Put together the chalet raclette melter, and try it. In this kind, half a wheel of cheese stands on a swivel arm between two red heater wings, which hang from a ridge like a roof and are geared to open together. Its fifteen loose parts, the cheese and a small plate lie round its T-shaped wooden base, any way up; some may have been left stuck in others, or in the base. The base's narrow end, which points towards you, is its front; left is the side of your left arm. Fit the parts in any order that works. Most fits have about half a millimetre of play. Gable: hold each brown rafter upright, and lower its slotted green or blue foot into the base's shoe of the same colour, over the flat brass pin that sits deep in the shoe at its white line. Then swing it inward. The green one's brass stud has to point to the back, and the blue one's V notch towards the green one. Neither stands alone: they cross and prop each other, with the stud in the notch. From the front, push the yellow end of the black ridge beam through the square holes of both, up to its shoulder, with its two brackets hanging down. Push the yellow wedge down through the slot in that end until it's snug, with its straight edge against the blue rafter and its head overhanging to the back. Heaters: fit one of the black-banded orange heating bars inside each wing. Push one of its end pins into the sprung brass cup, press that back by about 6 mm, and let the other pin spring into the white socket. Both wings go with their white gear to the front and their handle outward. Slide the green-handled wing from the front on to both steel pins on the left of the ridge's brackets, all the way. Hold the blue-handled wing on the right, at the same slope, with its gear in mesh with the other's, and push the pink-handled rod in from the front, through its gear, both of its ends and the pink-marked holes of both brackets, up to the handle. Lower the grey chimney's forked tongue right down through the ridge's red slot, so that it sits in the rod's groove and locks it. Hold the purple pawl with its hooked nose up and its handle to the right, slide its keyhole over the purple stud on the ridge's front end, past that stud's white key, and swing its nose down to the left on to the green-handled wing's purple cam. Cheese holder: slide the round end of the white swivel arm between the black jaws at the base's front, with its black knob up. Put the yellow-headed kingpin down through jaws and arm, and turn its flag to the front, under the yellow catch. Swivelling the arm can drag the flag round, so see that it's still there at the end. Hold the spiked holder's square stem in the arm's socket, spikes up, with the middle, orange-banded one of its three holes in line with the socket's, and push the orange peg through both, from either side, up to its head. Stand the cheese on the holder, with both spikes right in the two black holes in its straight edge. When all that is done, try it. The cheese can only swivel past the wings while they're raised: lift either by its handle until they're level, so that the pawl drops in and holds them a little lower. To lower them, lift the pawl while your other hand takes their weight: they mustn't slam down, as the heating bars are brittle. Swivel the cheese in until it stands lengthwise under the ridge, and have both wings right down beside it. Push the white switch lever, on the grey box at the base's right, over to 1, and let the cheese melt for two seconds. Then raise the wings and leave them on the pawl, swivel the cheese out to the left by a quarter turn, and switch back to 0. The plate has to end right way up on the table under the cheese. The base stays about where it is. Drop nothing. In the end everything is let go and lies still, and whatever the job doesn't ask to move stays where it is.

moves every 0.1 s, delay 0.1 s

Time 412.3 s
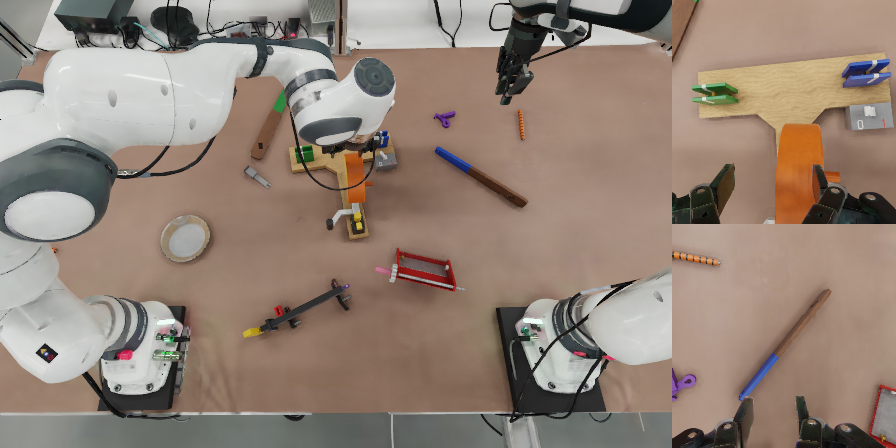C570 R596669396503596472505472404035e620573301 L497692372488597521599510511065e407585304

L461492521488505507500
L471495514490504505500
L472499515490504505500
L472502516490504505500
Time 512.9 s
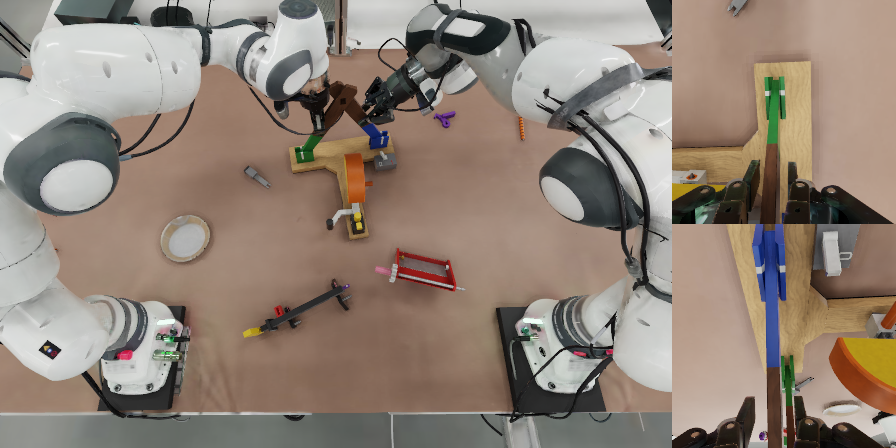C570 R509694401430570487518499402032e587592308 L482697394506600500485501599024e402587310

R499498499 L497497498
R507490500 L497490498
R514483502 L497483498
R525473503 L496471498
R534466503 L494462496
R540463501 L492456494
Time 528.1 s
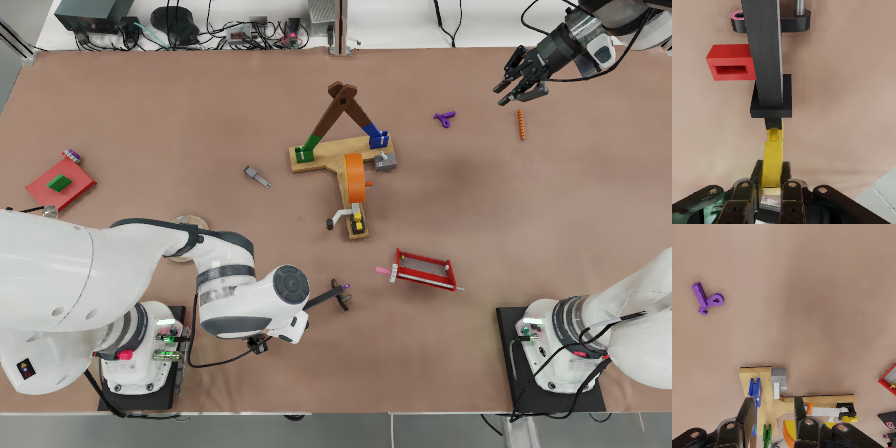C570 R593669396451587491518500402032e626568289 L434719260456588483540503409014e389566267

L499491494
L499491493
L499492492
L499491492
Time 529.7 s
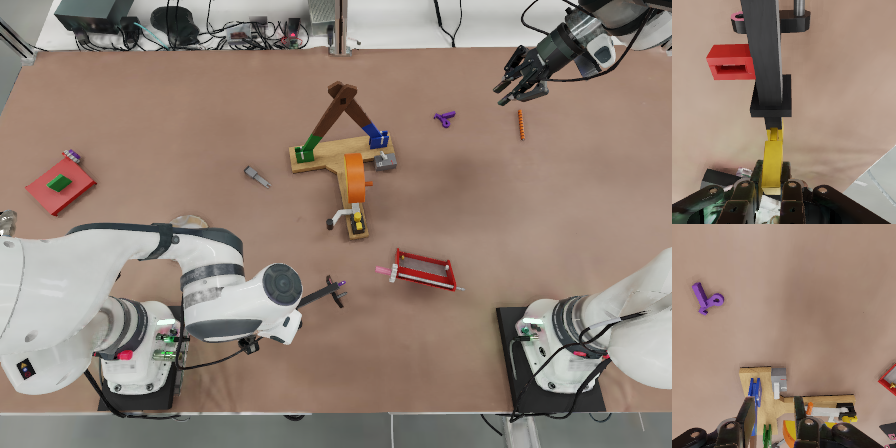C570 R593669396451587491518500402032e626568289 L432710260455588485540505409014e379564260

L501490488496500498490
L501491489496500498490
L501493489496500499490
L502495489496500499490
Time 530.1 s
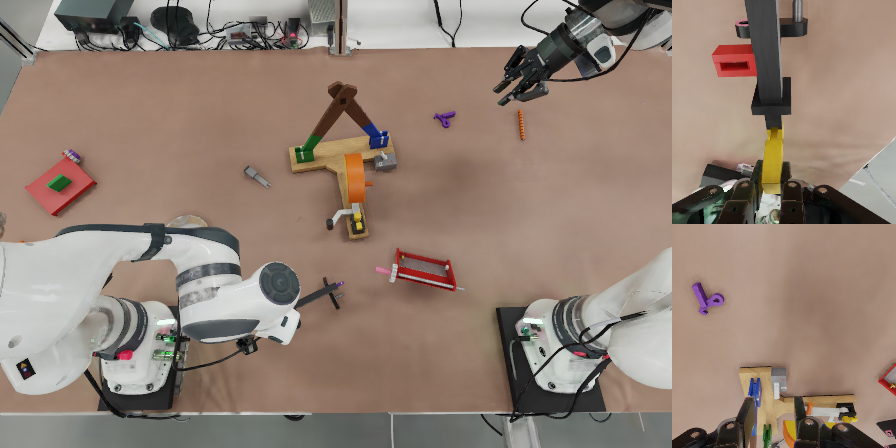C570 R593669396451587491518500402032e626568289 L431708260455588485540505409014e377564259

L502497489496500499490
L502498489496500499490
L502498489496500499490
L502498489496500499490
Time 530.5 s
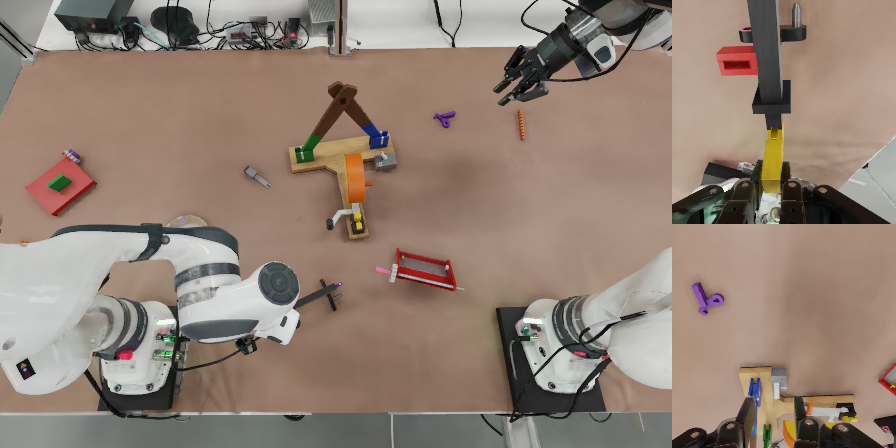C570 R593669396451587491518500402032e626568289 L431708260455588485540505409014e376564258

L502498489496500499490
L502498491497500499490
L502499494
L501499497
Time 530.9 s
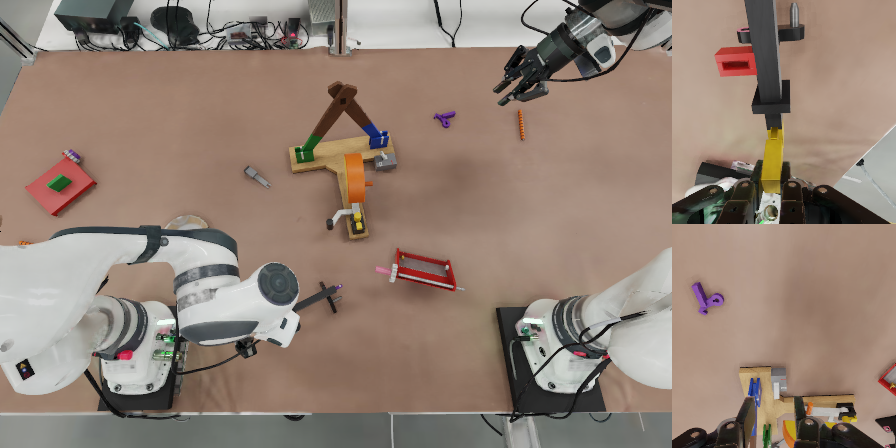C570 R593669396451587491518500402032e626568289 L431707258456588483540503409014e376564258

hold
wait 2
R486500499503494502510
R473501497506488504510
R459502495510483506509
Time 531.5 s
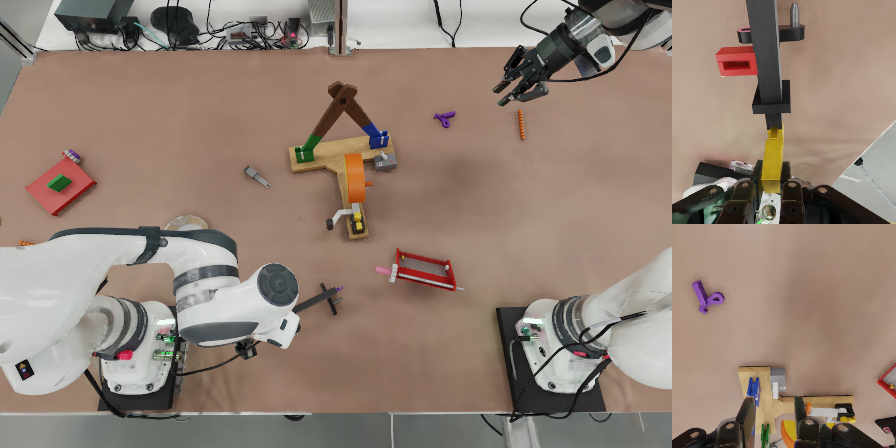C570 R592669396451586490521501402037e625568289 L432707257456588483540502409014e376564258

R451504494511480507500
R448506494513480508500
R449508494514480508500
R451509492514480508500
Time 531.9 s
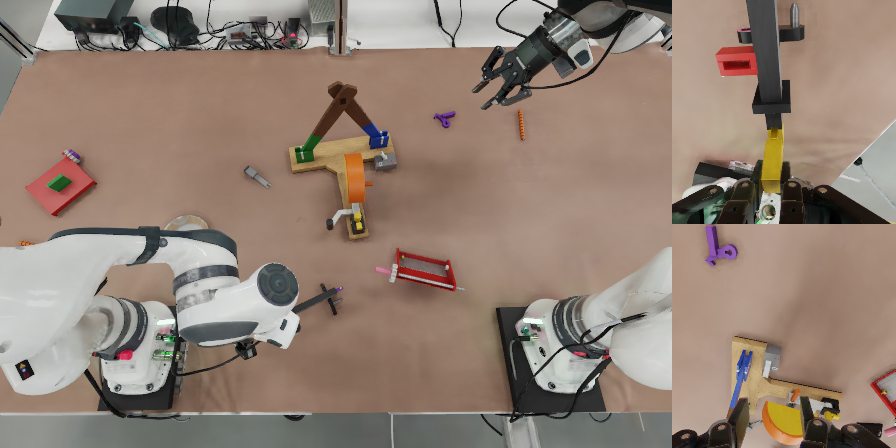C570 R579668393447584488542513410042e623568289 L432707257456588482540502409014e376564258

R452509490514480508500
R452508488514481508500
R453508487515481508500
R453508485515481508500
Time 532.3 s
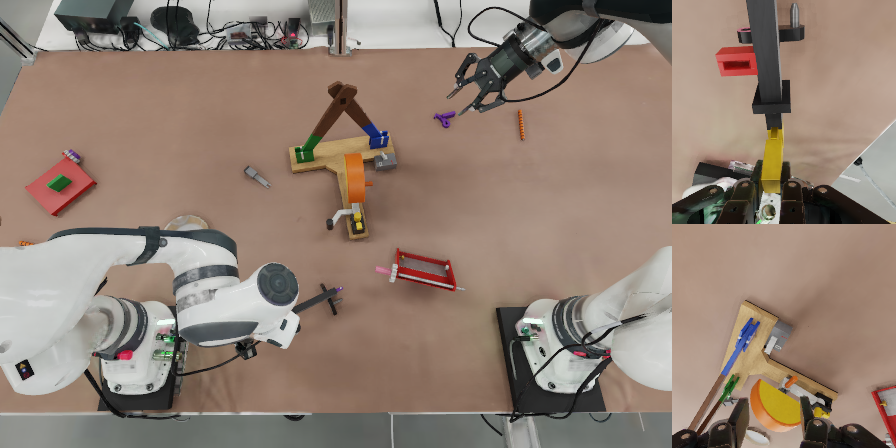C570 R564670390444582487559529425042e620568289 L432707257456588482540502409014e376564258

R454508484515481508500
R455508482515481508500
R456508481515481508500
R456509480515481508500
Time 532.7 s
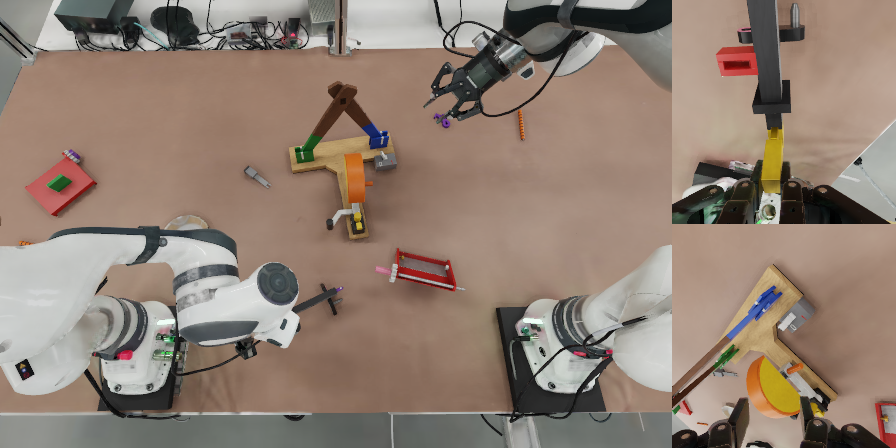C570 R550671385441579485572543445042e618569289 L432707257456588482541502409014e376564258

R457509479516482508500
R458510478516482508500
R459510476516482508500
R460510474516482508500
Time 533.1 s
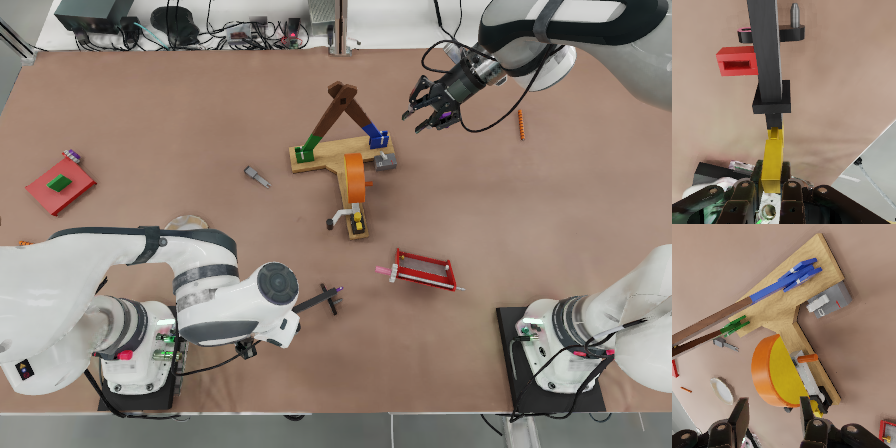C570 R537673378438576484577556470042e615569288 L432707257456588482541502409014e376564258

R461510474516482508500
R462510472516482508500
R463511471516482508500
R465511470516483508500
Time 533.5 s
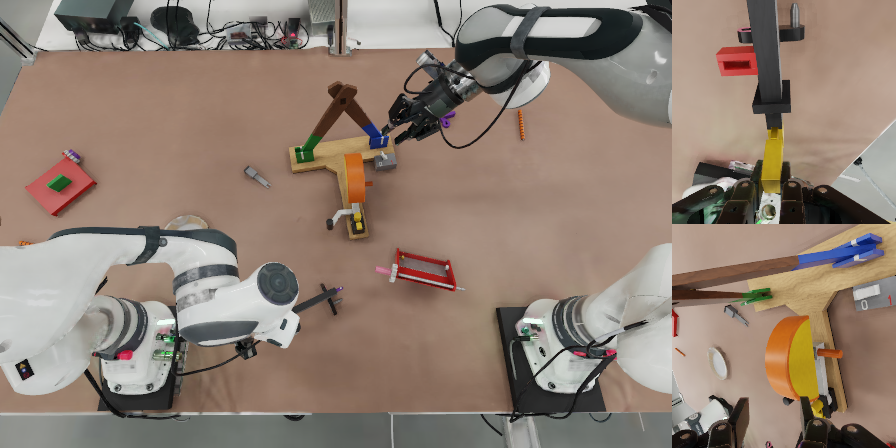C570 R524675370435574482575566497042e613569287 L432707257456588482541502409014e376564258

R466512469516483507500
R467512468516483507500
R468512467517483507500
R470513466517483508500
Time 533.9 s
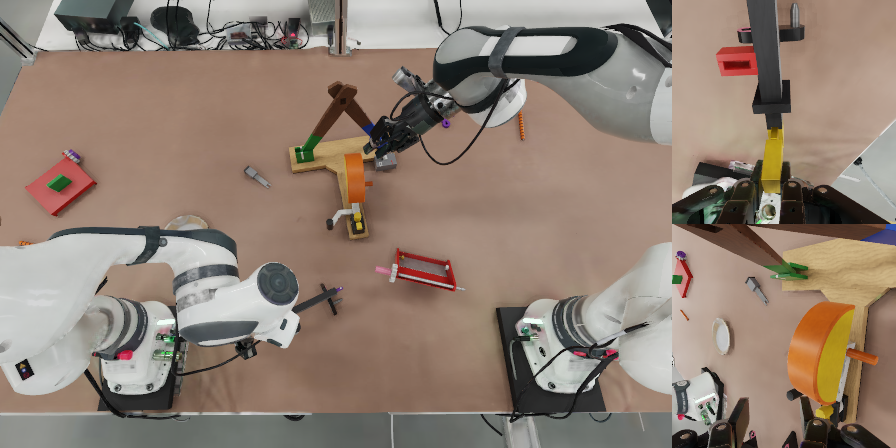C570 R513678360433572479568570523042e610570286 L432707257456588482541502409014e376564258

R471514465517483508500
R474514463517483507500
R475514463517483507500
R476514462517484507500
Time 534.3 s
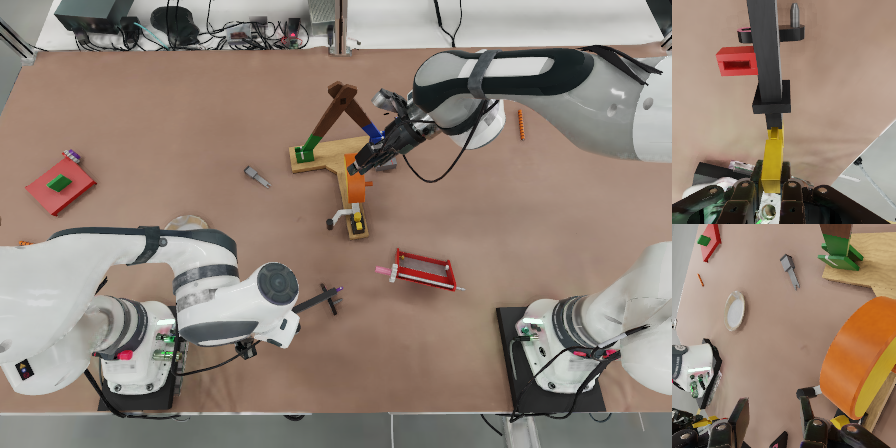C570 R503681349432569477554569548042e607570284 L432707257456588482541502409014e376564258

R478515461517484507500
R480516460517484506500
R482516459517483506500
R484516458518483506500
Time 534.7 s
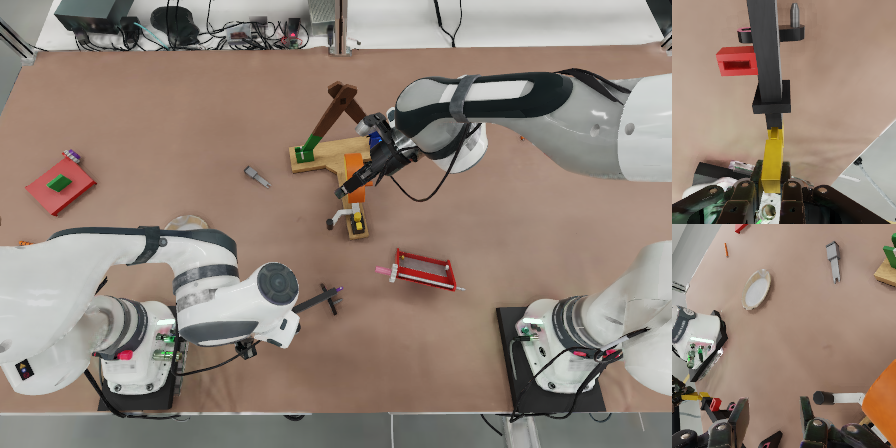C570 R495684337431568475537563569042e605570282 L432707257456588482541502409014e376564258

R485517458518484506500
R487517457518484506500
R489518457518484506500
R492518456518483506500
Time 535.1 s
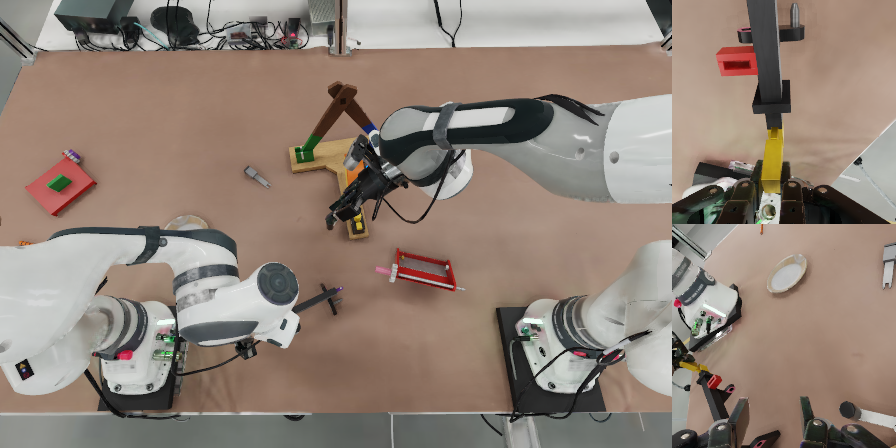C570 R489688324431567473516551584042e602571280 L432707257456588482541502409014e376564258

R494518456518483505500
R497519456517483505500
R498518456517484505500
R501514470513490503500
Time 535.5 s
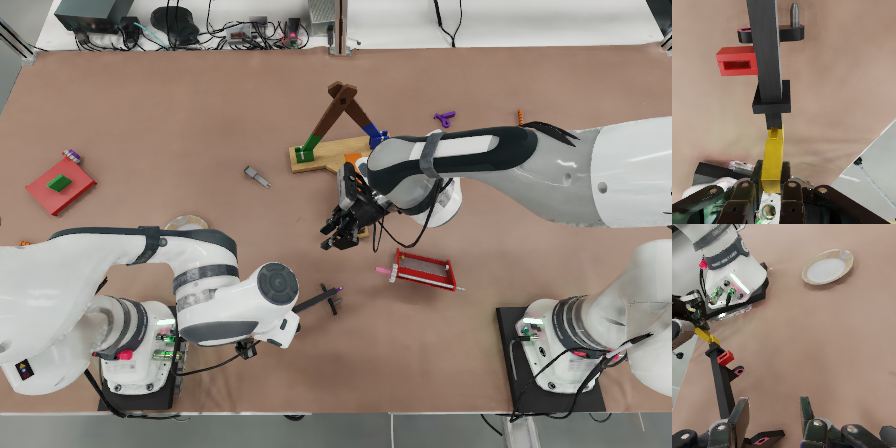C570 R485692310432567470495536593042e600571278 L432707257456588482541502409014e376564258

R503515470513489503500
R504515467514487503500
R505513475511491502500
R506514473511491502500
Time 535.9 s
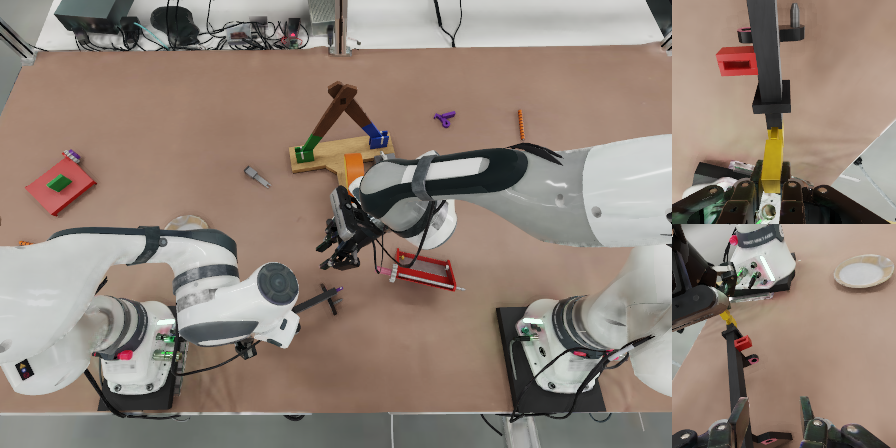C570 R483695300433568469479523595042e599571276 L432707257456588482541502409014e376564258

R507514474511491502500
R508514474511491502500
R508511481509494501500
R508510484508495501500
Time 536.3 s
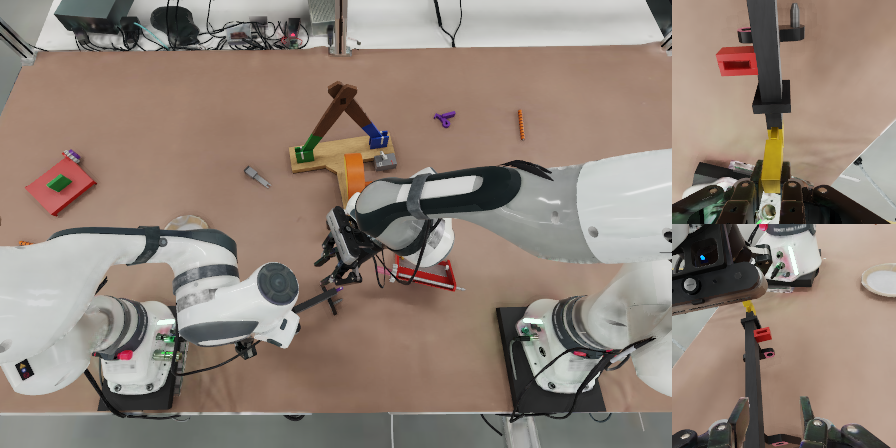C570 R483698292434568468467513594042e598572274 L432707257456588482541502409014e376564258

R509509487507496501500
R509509488506497500500
R509509489506497500500
R509509489506498499500
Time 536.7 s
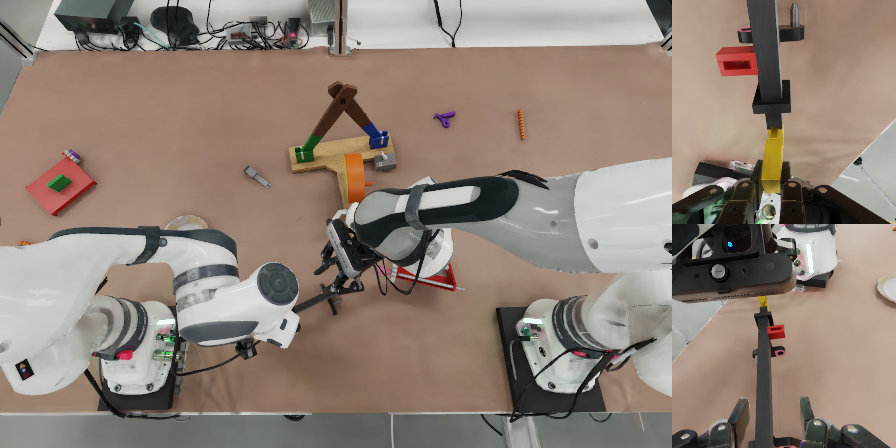C570 R483699287435569467461506592042e597572273 L432707257456588482541502409014e376564258

R509509490505498500500
R509509490505498499500
R509509491505498499500
R509507494504500499500
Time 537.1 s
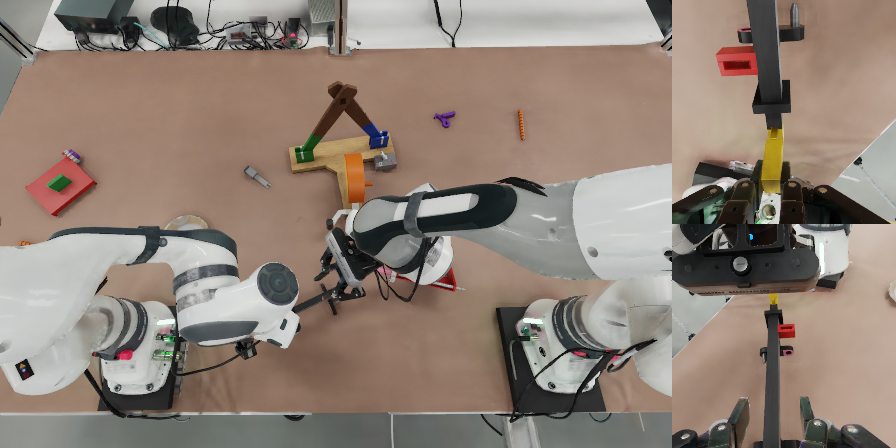C570 R483700284436569467456503590042e597572272 L432707257456588482541502409014e376564258

R508506496503501499500
R508505498502501499500
R508505499502502499500
R508505500502502499500
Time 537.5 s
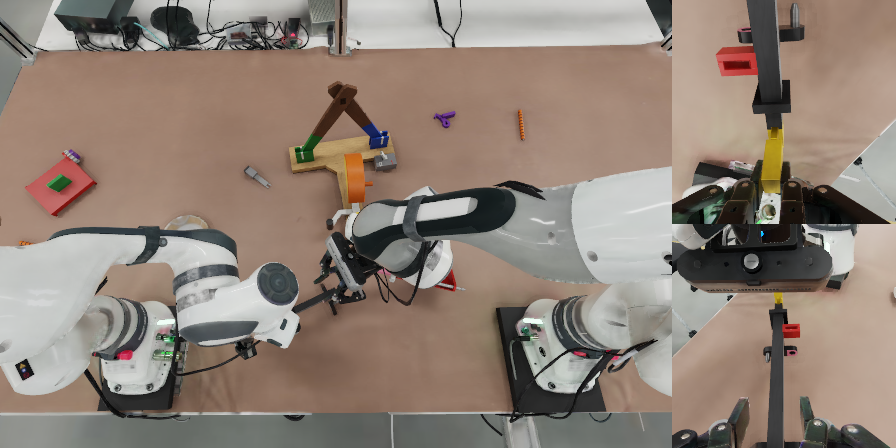C570 R483701283436569467455501589042e597572272 L432707257456588482541502409014e376564258

R508505500502502498500
R509505500502502498500
R509505500502502498500
R508505499502502498500
R508505499502502498500
R508505499502502498500
R508505500502502498500
R508505500502502498500
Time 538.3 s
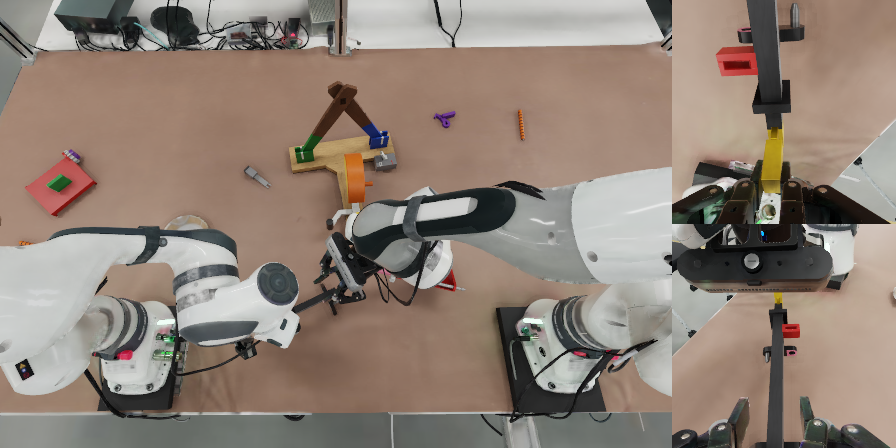C570 R484701283436569467455500589042e597572272 L432707257456588482541502409014e376564258

R507504499
R506503499
R506502499
R506502499
R506502499
R506502500
R506502500
